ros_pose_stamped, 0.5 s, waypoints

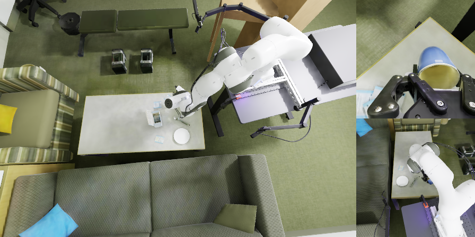R 458 -46 87, -49 -32 -81, -55 84 0, 62. Camera 652 426 1251, -7 -27 -96, -97 24 0
pose: {position: {x: 0.4575, y: -0.0460, z: 0.0872}, orientation: {x: 0.272, y: -0.912, z: 0.086, w: 0.294}}
gripper: {position: 0.0622}

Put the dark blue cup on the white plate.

pose: {position: {x: 0.4542, y: -0.0460, z: 0.0946}, orientation: {x: 0.277, y: -0.912, z: 0.087, w: 0.289}}
gripper: {position: 0.0221}
